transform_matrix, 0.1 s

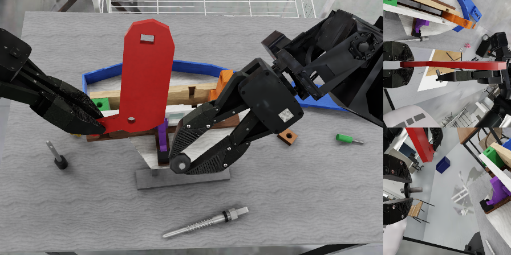R 330 -40 355, -40 74 -54, -52 -67 -53, 27. L 384 75 358, -35 -79 -50, -84 3 55, 9. Camera 153 3 867, 40 -10 -91, -6 -99 8
right matrix: 0.754 -0.519 -0.402 0.330 -0.067 -0.670 0.739 -0.040 -0.653 -0.531 -0.540 0.355; gripper: 0.027
left matrix: 0.418 -0.836 -0.355 0.384 -0.611 0.031 -0.791 0.075 0.673 0.547 -0.498 0.358; gripper: 0.009

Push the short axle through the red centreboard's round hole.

right matrix: 0.754 -0.521 -0.400 0.339 -0.068 -0.667 0.742 -0.039 -0.653 -0.533 -0.538 0.346; gripper: 0.000
left matrix: 0.613 -0.702 -0.364 0.380 -0.582 -0.089 -0.808 0.064 0.535 0.707 -0.463 0.353; gripper: 0.000
